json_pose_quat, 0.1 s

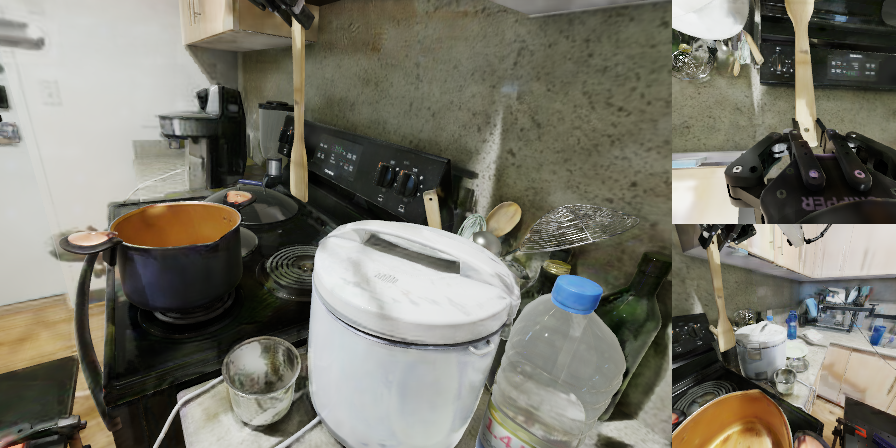R 573 82 526, 84 12 -53, -13 99 2, 24. Camera 346 -405 442, 51 77 -39, 85 -52 9
{"arm": {"position": [0.573, 0.082, 0.526], "rotation": [0.485, -0.052, 0.872, 0.038], "gripper": 0.024}}

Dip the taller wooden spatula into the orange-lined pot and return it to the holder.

{"arm": {"position": [0.614, 0.055, 0.525], "rotation": [0.508, -0.039, 0.860, 0.021], "gripper": 0.000}}
